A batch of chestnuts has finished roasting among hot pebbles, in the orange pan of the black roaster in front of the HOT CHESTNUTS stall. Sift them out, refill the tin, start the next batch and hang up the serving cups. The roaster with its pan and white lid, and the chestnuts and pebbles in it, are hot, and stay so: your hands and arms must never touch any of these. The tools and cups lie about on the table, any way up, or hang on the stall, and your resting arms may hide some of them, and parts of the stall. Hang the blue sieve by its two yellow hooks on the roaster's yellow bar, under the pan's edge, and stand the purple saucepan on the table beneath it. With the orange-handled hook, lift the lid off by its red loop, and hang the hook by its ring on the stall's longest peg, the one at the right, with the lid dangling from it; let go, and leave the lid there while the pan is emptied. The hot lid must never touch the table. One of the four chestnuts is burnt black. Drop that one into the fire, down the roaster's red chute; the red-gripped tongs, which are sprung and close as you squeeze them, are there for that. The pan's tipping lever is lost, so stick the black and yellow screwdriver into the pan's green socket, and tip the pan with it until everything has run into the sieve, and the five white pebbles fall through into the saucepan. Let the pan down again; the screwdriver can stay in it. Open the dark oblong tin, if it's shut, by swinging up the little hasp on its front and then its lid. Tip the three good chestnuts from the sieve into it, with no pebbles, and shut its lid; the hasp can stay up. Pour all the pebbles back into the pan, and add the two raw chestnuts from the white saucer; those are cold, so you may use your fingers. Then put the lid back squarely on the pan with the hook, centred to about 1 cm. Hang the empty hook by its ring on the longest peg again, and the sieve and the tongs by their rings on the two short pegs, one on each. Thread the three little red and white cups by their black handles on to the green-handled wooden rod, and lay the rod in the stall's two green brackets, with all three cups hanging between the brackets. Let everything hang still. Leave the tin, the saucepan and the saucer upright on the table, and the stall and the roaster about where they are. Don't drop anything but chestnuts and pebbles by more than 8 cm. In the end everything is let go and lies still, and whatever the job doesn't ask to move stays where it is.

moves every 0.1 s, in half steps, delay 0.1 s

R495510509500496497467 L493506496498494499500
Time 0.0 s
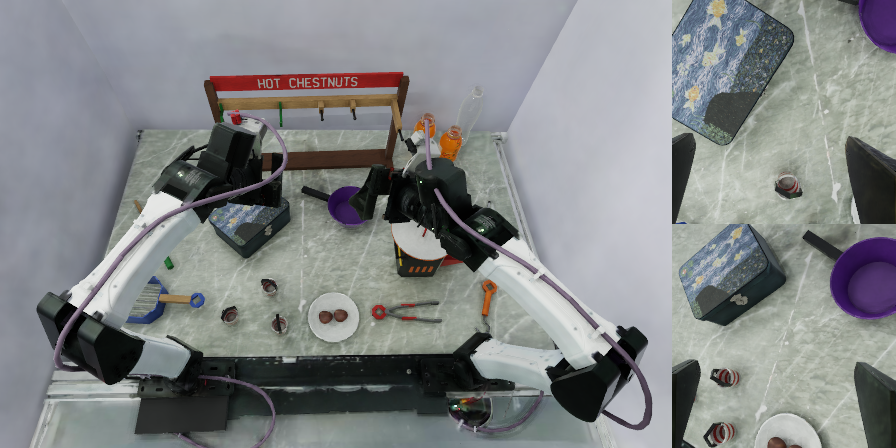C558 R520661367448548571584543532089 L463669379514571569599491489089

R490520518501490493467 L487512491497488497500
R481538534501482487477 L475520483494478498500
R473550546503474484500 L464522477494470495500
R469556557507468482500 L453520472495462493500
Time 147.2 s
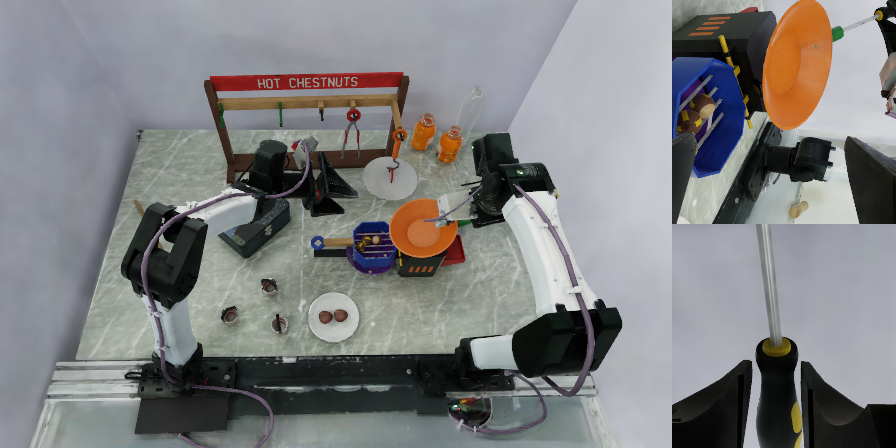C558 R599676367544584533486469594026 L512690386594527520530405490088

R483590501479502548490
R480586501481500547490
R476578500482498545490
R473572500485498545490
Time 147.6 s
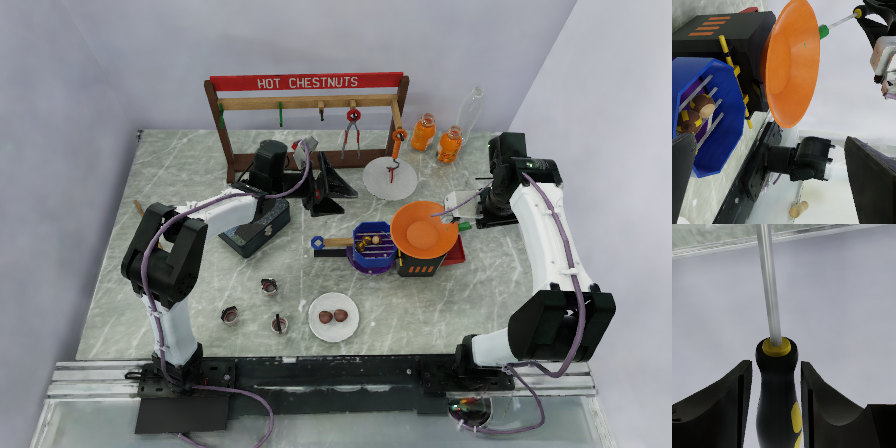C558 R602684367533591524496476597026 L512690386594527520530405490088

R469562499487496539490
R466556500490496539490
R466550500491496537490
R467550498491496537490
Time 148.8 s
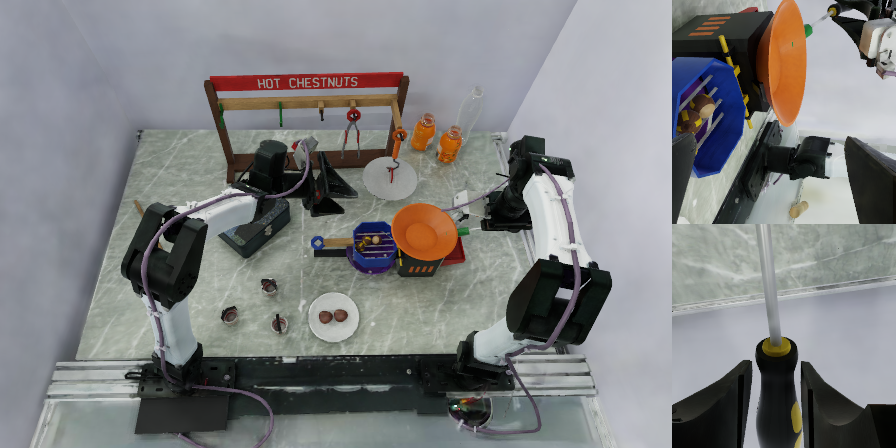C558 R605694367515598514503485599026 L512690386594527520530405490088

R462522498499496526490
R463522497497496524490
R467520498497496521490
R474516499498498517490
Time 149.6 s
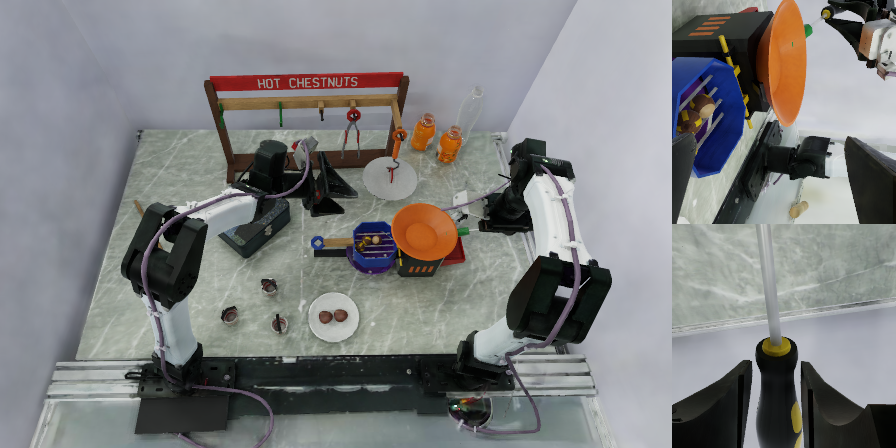C558 R603697367507599513504486599026 L512690386594527520530405490088

R483502498499498507490
R483502498499498507490
R486502498499498507490
R486502498499498507490
R486502498499498507490
R486502498500498506490
R486500501500498506490
R487500502502498507490
R487500502500498506490
R489500501500498506490
R489500501500498506490
R489500501500498506490
R489500501500498506490
R489500501500498506490
R489500501500498506490
R489500501500498506490
R489500501500498506527 L497502497504502501467
R489500501500498506527 L495504496510506504467
R489486498500498506525 L494508492519510506477
R520466489498502490500 L494512489525514508500
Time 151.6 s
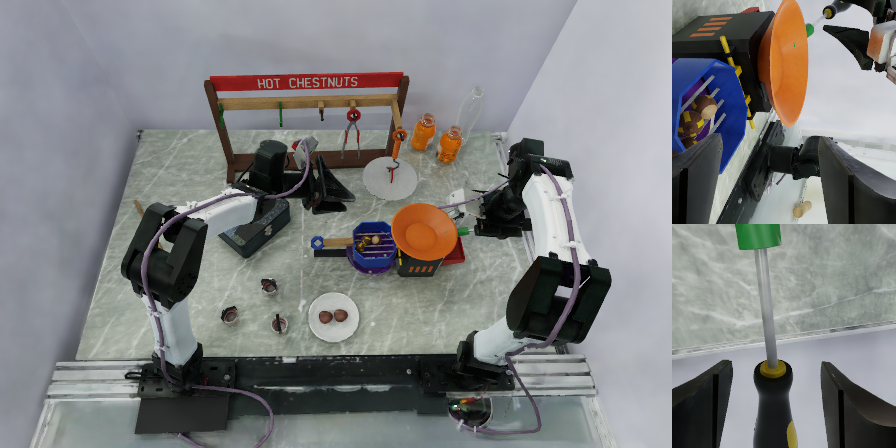C558 R596697368495599515502485599052 L512691386594528519531406487055

R540442484499506480500 L493512483533520510500
R549422487500506476500 L491514479540524511500
R525428477506512481536 L490512478545526513500
R500442463511516488536 L488508477549528511500
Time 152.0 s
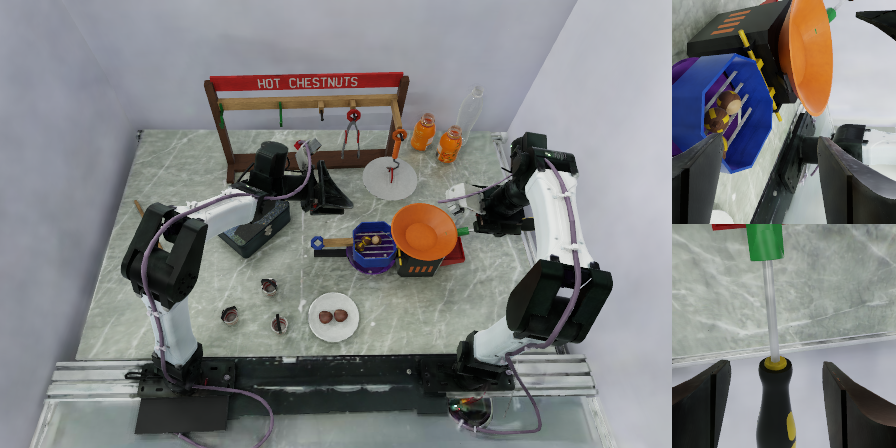C558 R594691368492599515502485599057 L511694385594531517534410473055

R474464451514520493526 L491504476546528511500
R460476449520522496500 L491500476543526508500
R459488453520526499500 L493498478539524507500
R462494467521530500500 L493498481537524506500
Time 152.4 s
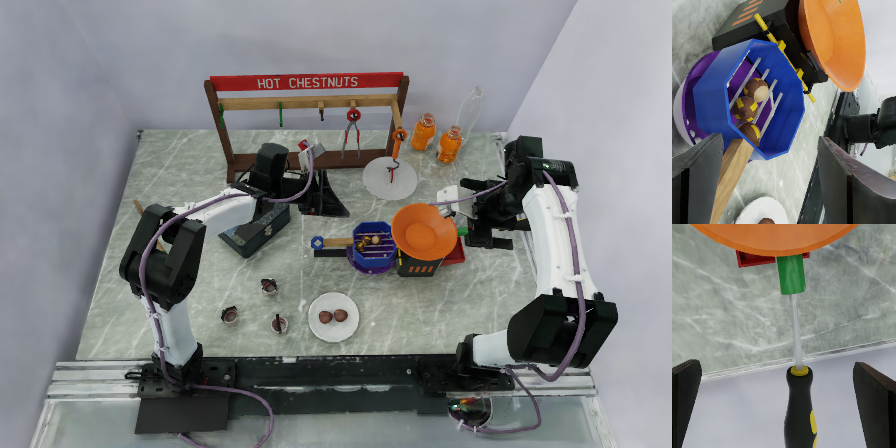C558 R583687360485597521505480598088 L509696383593534514536420452055

R463494481526534501500 L493498481534524506500
R462494488530536502500 L493500481534524506500
R489492501525532495500 L496494483526518504500
R489488506527534497500 L496492483526518504500
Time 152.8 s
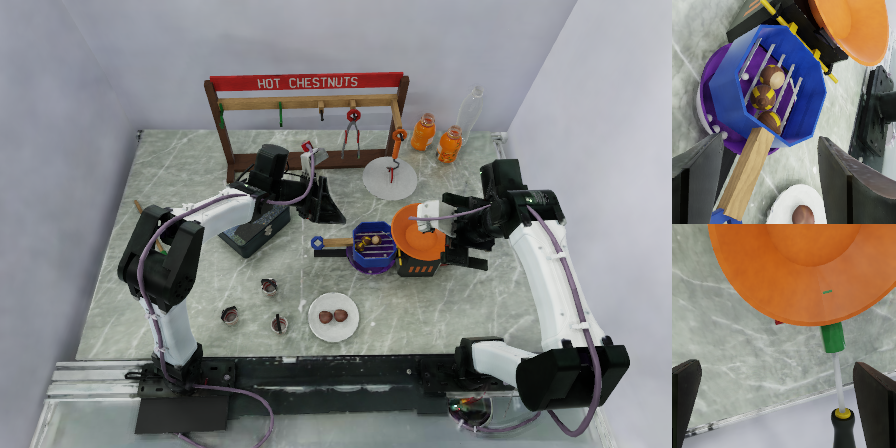C558 R568688351476593529513474596088 L508698382592536511535431436055

R484488510530538499500 L497490482529520504500
R468494504531538501500 L497494479530522505500
R491488513531536495500 L500494482524518503500
R494480522534544498500 L500494482524518503500
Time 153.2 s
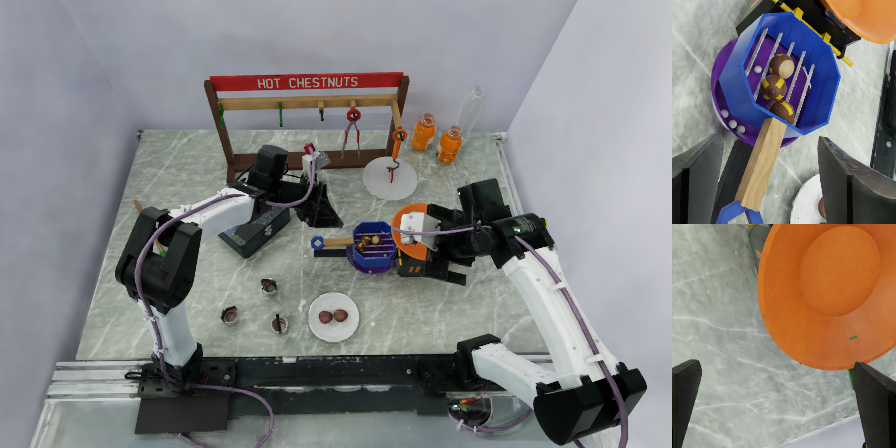C558 R556689344468589534517471594088 L507698380592538510532441426055

R489482528537548500500 L499496480526520504500
R470486519540548503500 L498500477527520505500
R489480528537544500500 L500498479520518504500
R491472537541552504500 L500500479523518504500
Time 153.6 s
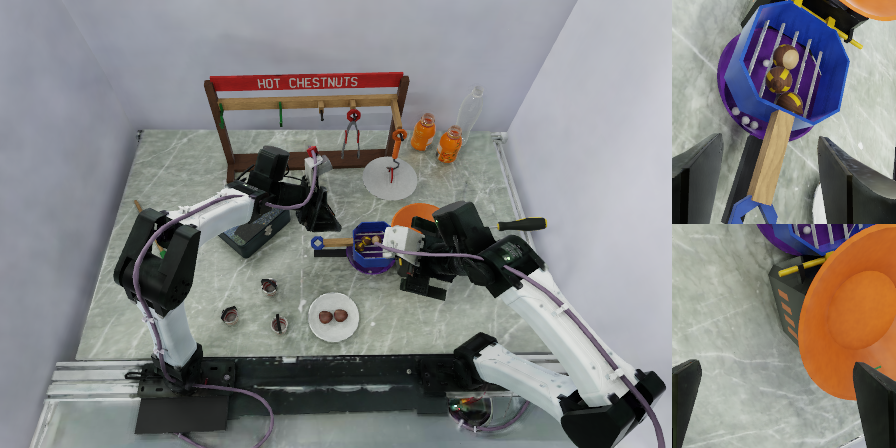C558 R548690340466586538522468592088 L507699379591540508529450418055

R486470543543556508500 L497502479523518507500
R473474534545552510500 L496504478524518505500
R480468538543550511500 L496502480520516504500
R491462550545554513500 L496506480522514506500
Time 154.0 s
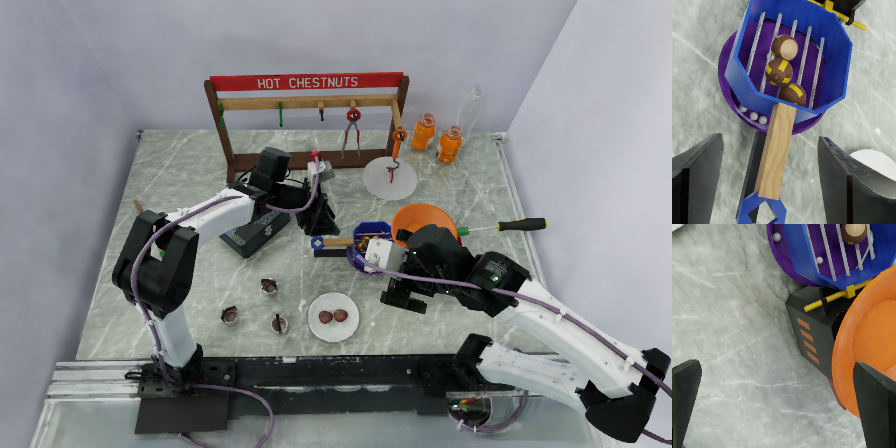C558 R539692335464582544528464589088 L507699378591541506524461411055

R495460554543552514500 L495508482520514507500
R495462551542548513500 L496508480520514507500
R498464551539546510500 L496506483518512507500
R502462555537544509500 L496506486516510506500
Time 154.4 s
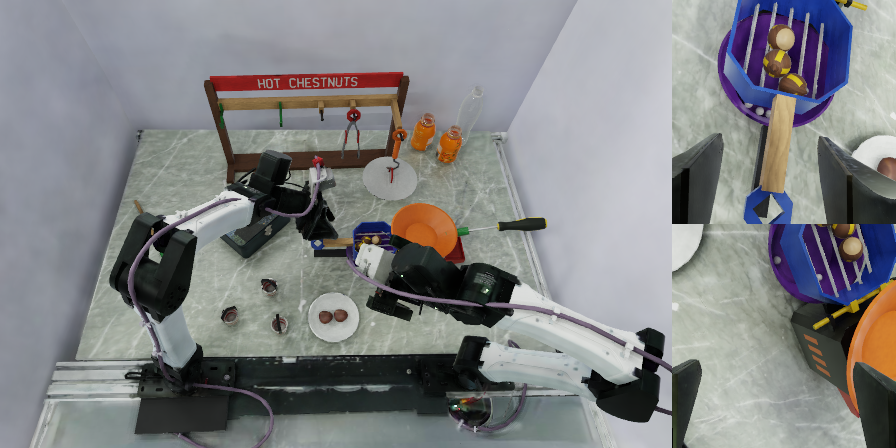C558 R534691334464578552536460584088 L506700376590542505519470406055

R510462556536540507500 L496506489509506505500
R517462557534538506500 L495508485515510507500
R522462557533534505500 L493512483522512508500
R522462557531532504500 L493512481523514510500
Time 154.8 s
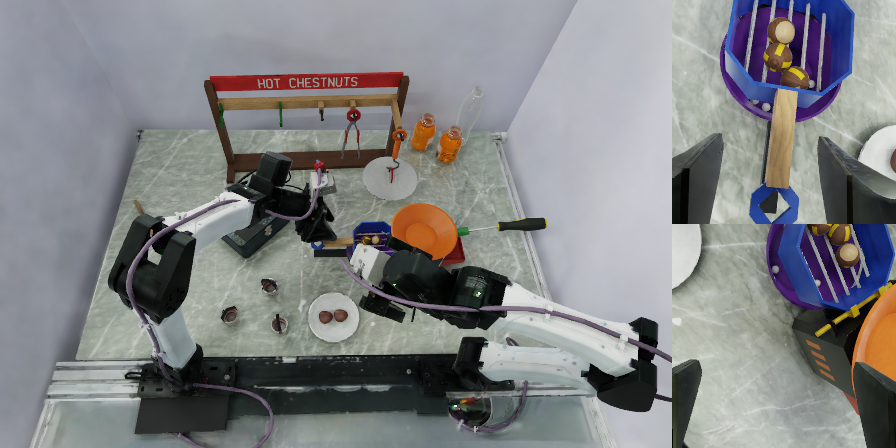C558 R532691334465576556541459581088 L506700375590544505516478404055

R522464554531530504500 L493512481526516510500
R522464554530530502500 L493512483526516510500
R522466551530528502500 L495510488519512509500
R523470544526526501500 L496508489510508506500
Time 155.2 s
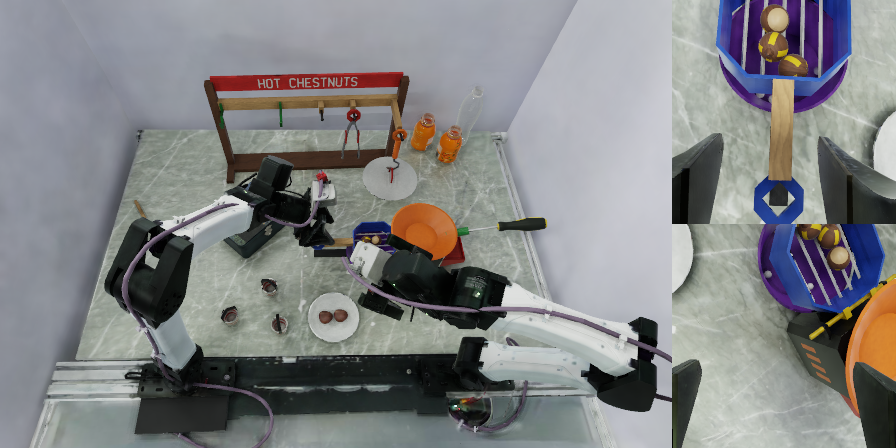C558 R531690335465573559544457579088 L506701373588546504510491401055

R524474537523522498500 L497504492505504504500
R525480529517520496500 L497502492
R523486523514516493500 L498502490
R520490517510512495500 L499500492
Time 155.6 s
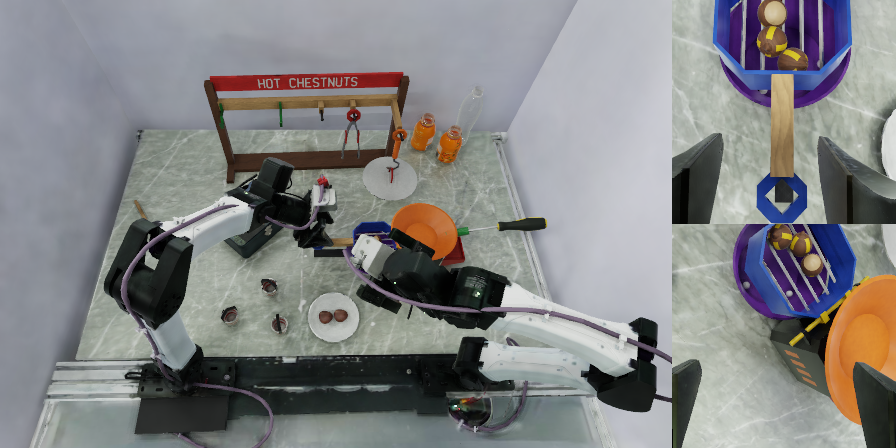C558 R532688339468568566550453573088 L505702373588548504507496400055

R515492510507508495500 L499500492
R510496506504504495500 L500500494
R506498502
hold
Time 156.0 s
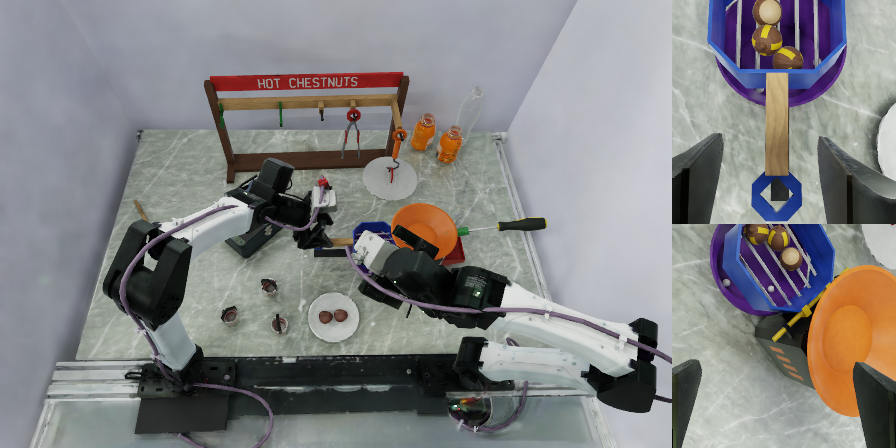C558 R533687341472566569552450569088 L505702372588548504507495400055

hold
hold
hold
L511512499500500500490
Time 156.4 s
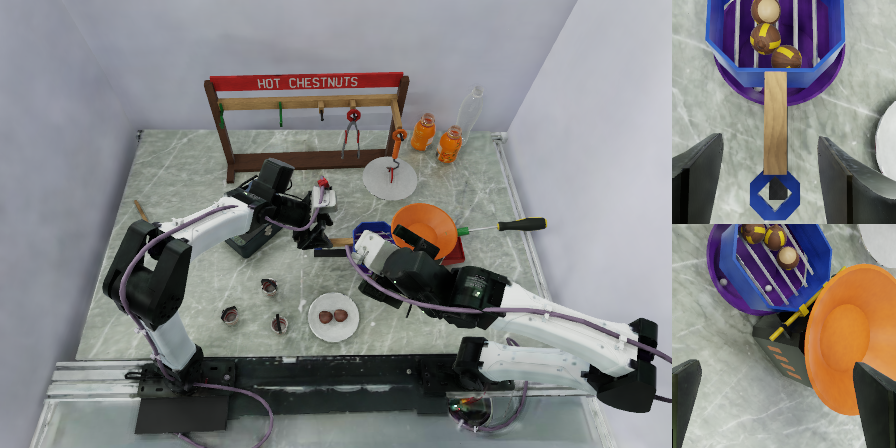C558 R534687341472566570552449569088 L505702372587548504507495400055

L523522498500498500490
L540538500502498501493
L551550505
L553556515
